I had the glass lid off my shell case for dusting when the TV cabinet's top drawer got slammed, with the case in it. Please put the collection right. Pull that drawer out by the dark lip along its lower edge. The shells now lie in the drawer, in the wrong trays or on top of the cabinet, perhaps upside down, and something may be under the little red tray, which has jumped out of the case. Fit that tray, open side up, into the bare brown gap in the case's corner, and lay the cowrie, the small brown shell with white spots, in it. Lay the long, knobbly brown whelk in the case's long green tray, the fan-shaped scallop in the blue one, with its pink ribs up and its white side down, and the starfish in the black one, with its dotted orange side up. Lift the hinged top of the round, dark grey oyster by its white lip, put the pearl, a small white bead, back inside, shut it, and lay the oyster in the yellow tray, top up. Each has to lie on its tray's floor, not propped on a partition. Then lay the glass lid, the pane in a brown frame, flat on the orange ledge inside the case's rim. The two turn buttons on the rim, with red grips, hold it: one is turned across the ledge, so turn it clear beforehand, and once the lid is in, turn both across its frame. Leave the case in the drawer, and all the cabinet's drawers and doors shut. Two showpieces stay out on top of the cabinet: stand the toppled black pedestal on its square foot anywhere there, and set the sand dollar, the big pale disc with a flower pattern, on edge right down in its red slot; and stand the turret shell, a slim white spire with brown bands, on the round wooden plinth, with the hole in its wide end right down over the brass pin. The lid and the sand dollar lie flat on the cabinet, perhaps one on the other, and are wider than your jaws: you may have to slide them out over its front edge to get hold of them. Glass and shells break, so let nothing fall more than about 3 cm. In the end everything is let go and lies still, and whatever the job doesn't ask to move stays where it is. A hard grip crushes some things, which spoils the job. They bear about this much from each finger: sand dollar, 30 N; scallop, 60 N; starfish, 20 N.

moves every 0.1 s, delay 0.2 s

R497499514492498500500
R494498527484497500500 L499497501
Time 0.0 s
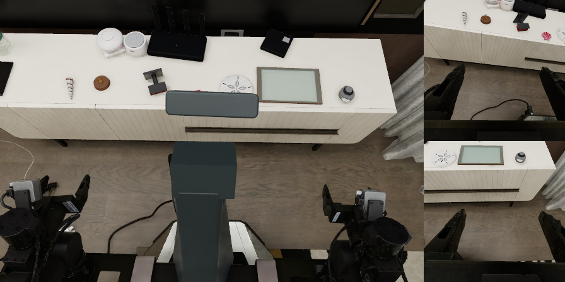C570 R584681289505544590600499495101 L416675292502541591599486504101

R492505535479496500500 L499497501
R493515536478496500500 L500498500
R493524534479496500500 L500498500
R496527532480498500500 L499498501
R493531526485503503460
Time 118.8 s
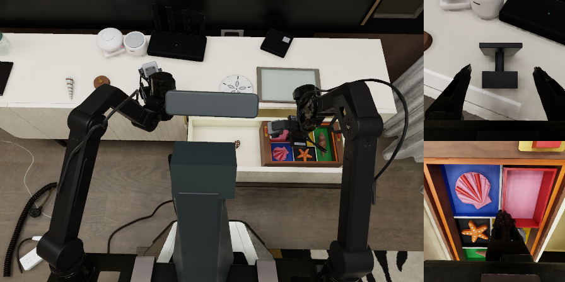C570 R567743343484599501499499600002 L454715384473551582595499532083

R498509501
R498509501
R498509501
R499509501
R499509501
R499504501499499505499
R499500501498500510499
R501497500497501512499
R502493499497500511499
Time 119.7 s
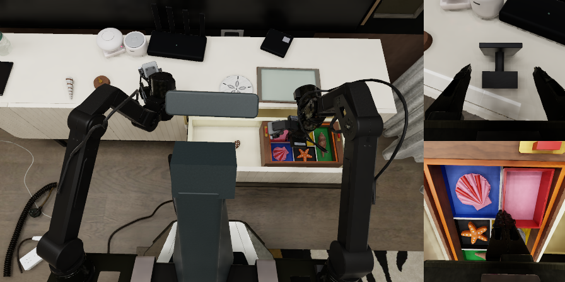C570 R566743343478597500499500600002 L454715384473551582595499532083

R501494501499500506499
R497497502
R496499501
R497500500
R497500500
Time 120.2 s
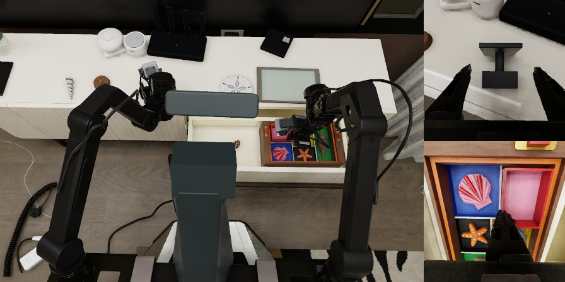C570 R566742343469595498498501600002 L454715384473551582595499532083

R497499500
R498499500
R498499500
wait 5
R498500502
R497501503
R497501502
R499501501
hold
hold
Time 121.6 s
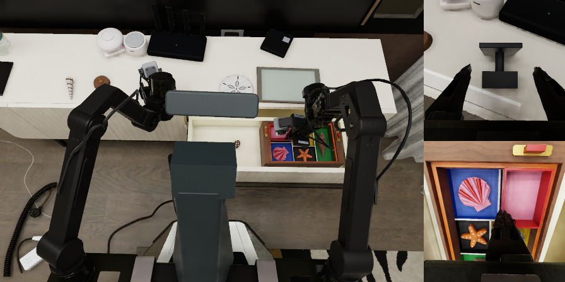C570 R566743343469595498499502600002 L454715384473551582595499532083

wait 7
R499503501
R500506501
R500507501
R500508501
R500508501
R500508501
R500505501
hold
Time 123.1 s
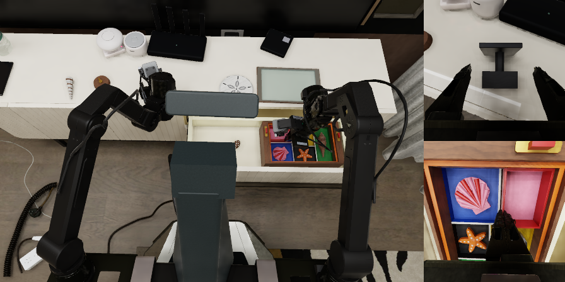C570 R566746343469595498499502600002 L454715384473551582595499532083

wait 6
R500502500500500500514
R500502501500500500511
R500501500500501500507
R501501497
R501500497
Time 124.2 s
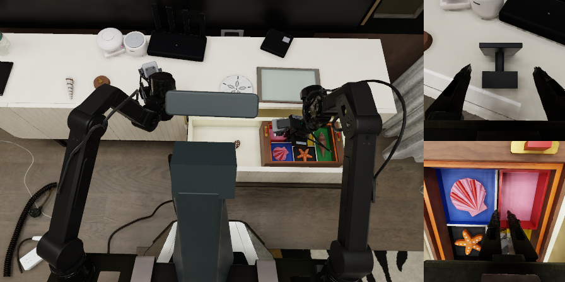C570 R565746344469595499498500600013 L454715384473551582595499532083

R501500497
R501500497
R501500498
R501500498
hold
R501486499
R501472499
R497465502501505500528
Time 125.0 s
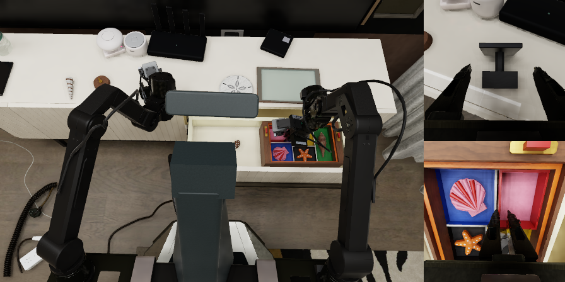C570 R565746343469595498499502600013 L454715384473551582595499532083

R493464507503510500528
R489471505503513500516
R487476503502516500500
R486480503502518500500
R485481503503518500500
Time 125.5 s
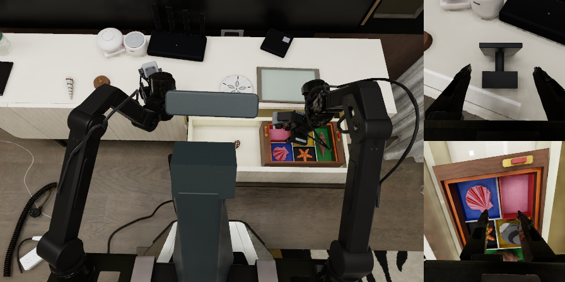C570 R562734343469595503520504598040 L454715384473551582595499532083

R484484502503517500500
R484486502503517500500
R484488502503517500500
R484489502503517500500
R484491501502517501500
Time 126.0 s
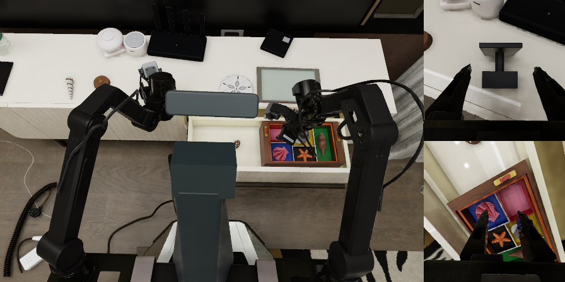C570 R556729343473595515553502585040 L454715384473551582595499532083

R484492501502517501500
R484494501502517500500
R483495501502517500500
R483496501502517501500
R483497501502517501500
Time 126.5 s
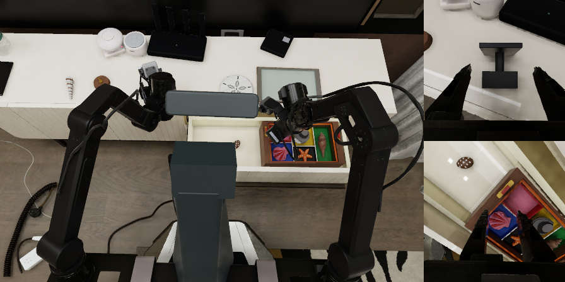C570 R550727343481595524579500561040 L454715384473551582595499532083

R484500500501518500500
R483501500501517500500
R483504500501517500500
R482505501501517500500
R482506501501517500500
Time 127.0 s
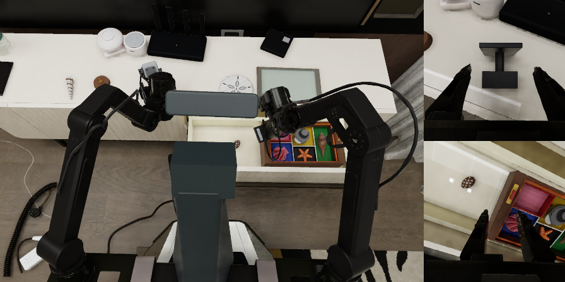C570 R543727343491595531595499530040 L454715384473551582595499532083

R482508500500517500500
R483510498500517500500
R483511499500517500500
R483512499500517500500
R483513499500517500500
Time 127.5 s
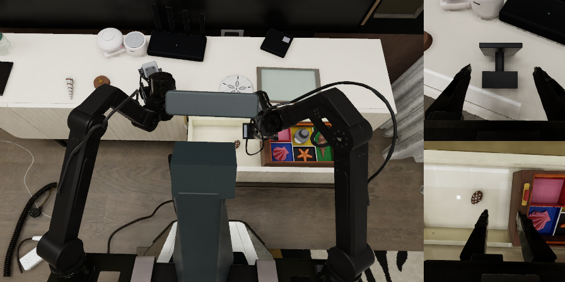C570 R536731344502594534600500495040 L454715384473551582595499532083

R484515498500517500500
R484517498500517499500
R485519499500516499500
R485518499499513500500
R489516499499510499500
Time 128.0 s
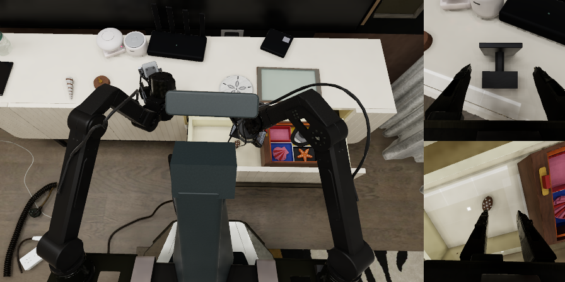C570 R530737344513594532592501462040 L454715384473551582595499532083

R491513500500508499500
R493510500500507500500
R494508500500505500500
R495507501500505499500
R495507501501505499500
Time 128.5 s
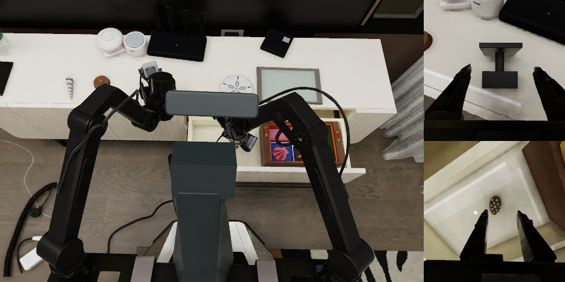C570 R526743343517594529585500448040 L454715384473551582595499532083

R494507501501505500500
R495506500500504500500
R497502501
R498500501
R499499502
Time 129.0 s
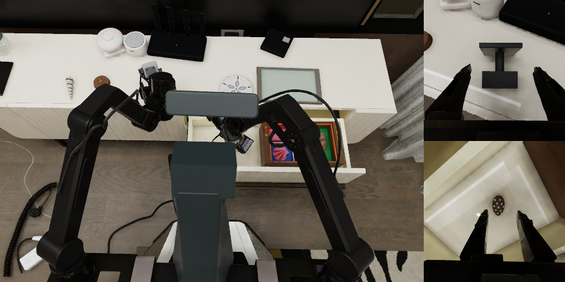C570 R525746343520594527581500442040 L454715384473551582595499532083

R499499502
R499499502
R499498502
R499499502
hold
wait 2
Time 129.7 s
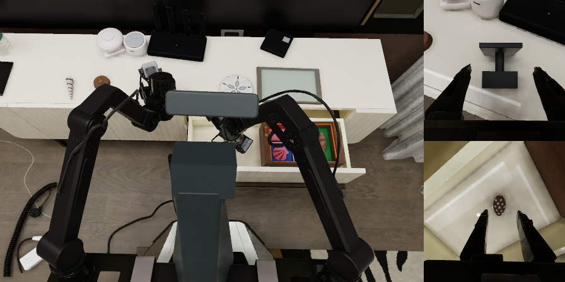C570 R524746343520594528581500441040 L454715384473551582595499532083

hold
R499509500500498500500
R498517500
R499520499500498500500
R500518498
R501515499
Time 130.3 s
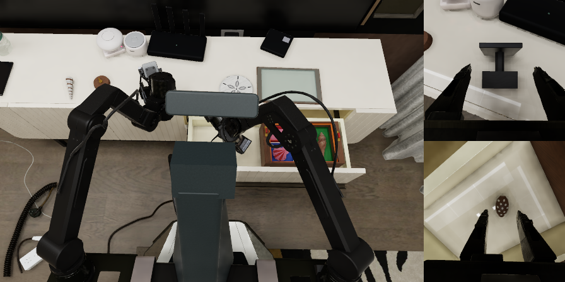C570 R523750343519594529583500444040 L454715384473551582595499532083

R502513499
R501510500
R501509500
R501509500
R501509501
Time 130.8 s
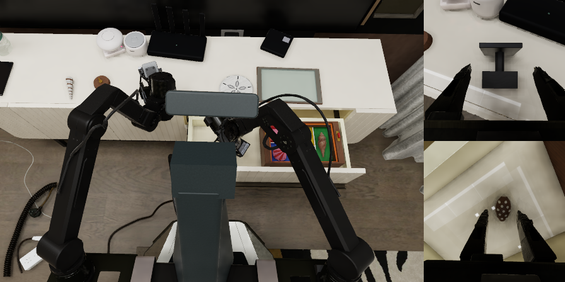C570 R523755343520594529583500444040 L454715384473551582595499532083

R501508501
R501505501500500500478
R501502501500500501478
R501501502500500501488
R501500502500501501495
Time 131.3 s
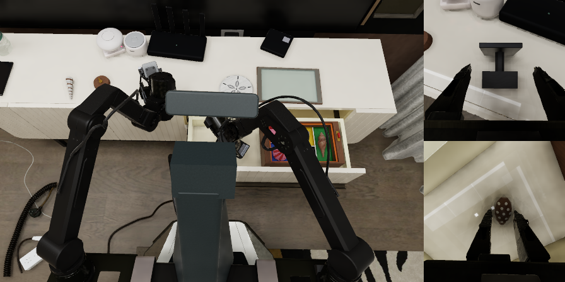C570 R523757343519594529583500445024 L454715384473551582595499532083

R501500502500501500495
hold
R501500501500500500506
hold
hold
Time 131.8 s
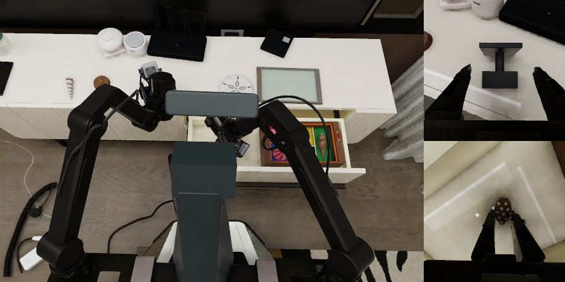C570 R523757343519594529583500444023 L454715384473551582595499532084

hold
R500486500
R500472500
R502463498
R502459498502498501500
R509464491502494501500
R516469485501491501500
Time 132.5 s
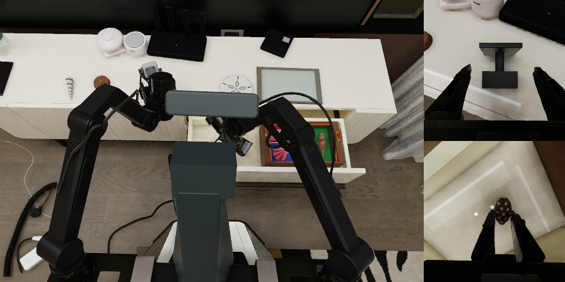C570 R525748342520594528583499445023 L454715384473551582595499532084

R523473485501490501500
R526475488501489501500
R530477494502488501500
R534480498502488501500
R536484506502488501500
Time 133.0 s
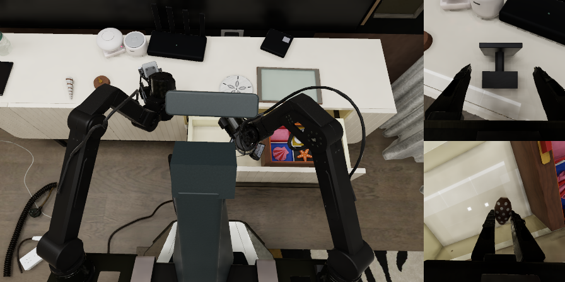C570 R534738334513594530594499465023 L454715384473551582595499532084

R537488512502488500500
R536493518502489500500
R534497521502490500500
R530500524502492500500
R524502522501495500500
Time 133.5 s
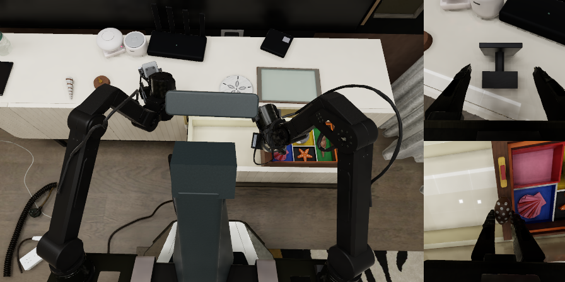C570 R549735338503594533599500490023 L454715384473551582595499532084

R518503519501496500500
R510502512
R508504509500499499500
R506504509500498499500
R506504510500498500500
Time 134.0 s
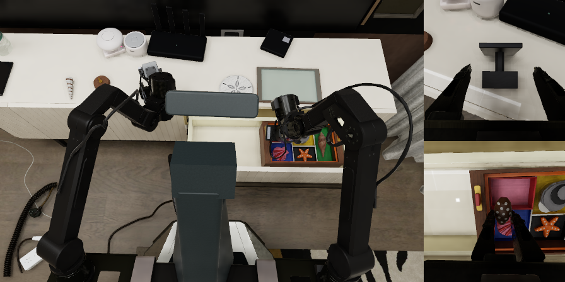C570 R557736345500594535600500498023 L454715384473551582595499532084

R505504507
R505504506500499499500
R505504506500498499500
R504504506
R505503506500499500500
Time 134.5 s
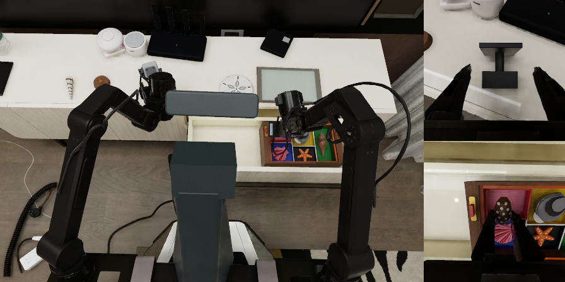C570 R559737349500594535600500501023 L454715384473551582595499532084

R503502503
R502501501
hold
hold
R501508498499499500500
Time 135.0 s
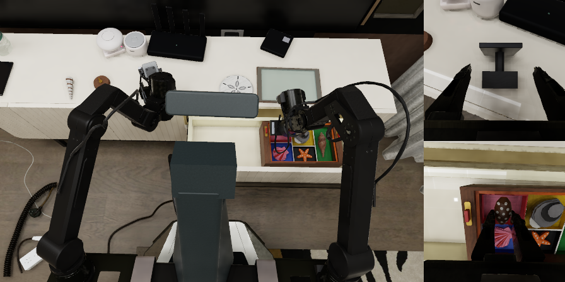C570 R560738351499594535600500502023 L454715384473551582595499532084

R502514496499498499500
R503517494
R502511494
R502510495
R501508499
R501509498
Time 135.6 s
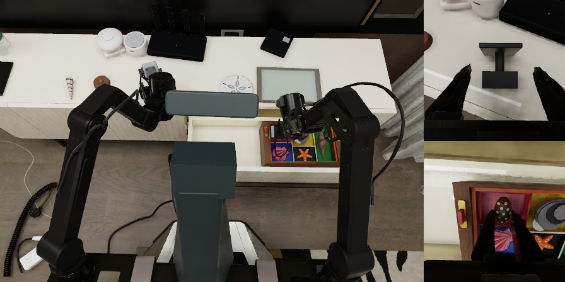C570 R561743349499594534600500503023 L454715384473551582595499532084

R501510498
R500510498
R500510498
R500507499
R500504499500499500514
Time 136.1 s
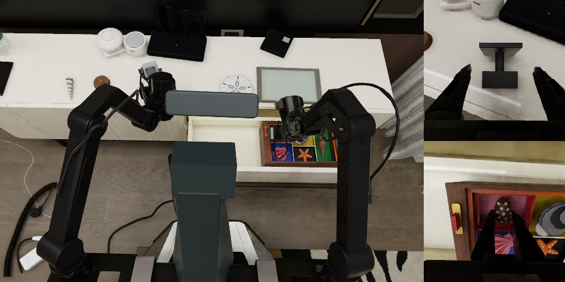C570 R561747349499594534600499503023 L454715384473551582595499532084

R501502499500499500507
hold
hold
hold
hold
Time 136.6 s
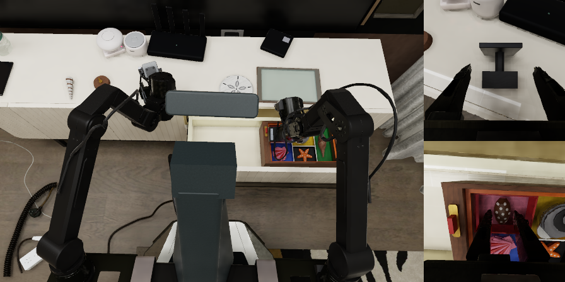C570 R561747349499594534600500504031 L454715384473551582595499532084

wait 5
L500509502
L499516503
L498520503
L499517502
L500511503
L501509502
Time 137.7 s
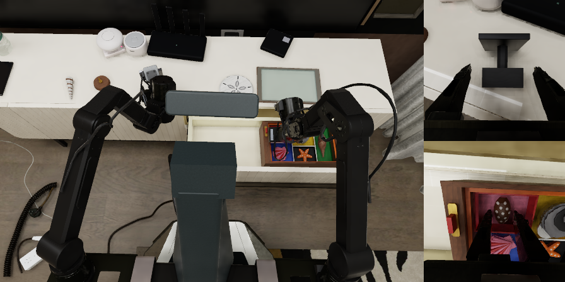C570 R561747349499594534600499504031 L453722384472551581594501533084

L500507501
L500506501
L500506501
L501507501
L501507501
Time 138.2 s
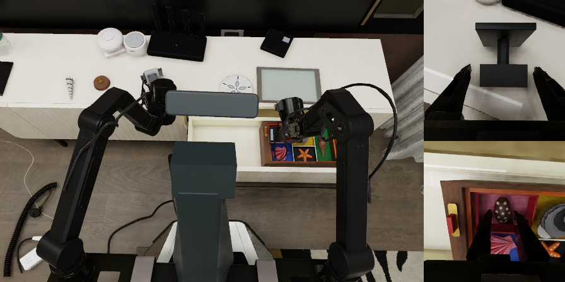C570 R561747349499594534600499504031 L453725384472551581594500533084

L500504501500501500464
L500501501500501500464
L500499501501500500478
L500499501500500500489
L500499501500500500489
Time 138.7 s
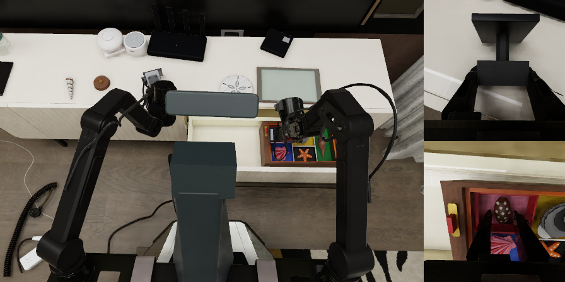C570 R561747349499594534600499504031 L453727384472551581595500532060

L500499501500500500489
L500498501
L500498501
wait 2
R500485500 L500480500496502506490
R500470500 L500460500490505513490
R496460507502500500515 L501451500489506514490
R493456516506500501515 L506448502491506512490
R486463525508500501508 L506463500490507512490
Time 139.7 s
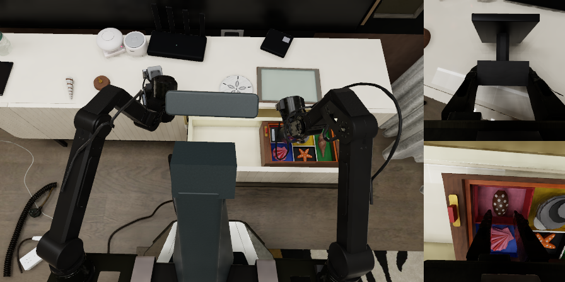C570 R562740348500594533600499504040 L452716383468557575595522523060

R482469529510499500500 L505476499489507513490
R477475531510498500500 L503488499486516522490
R476479530510499500500 L504493501483526530490
R475481530510499500500 L503495500483528532490
R474483528509499501500 L502495500483528532490
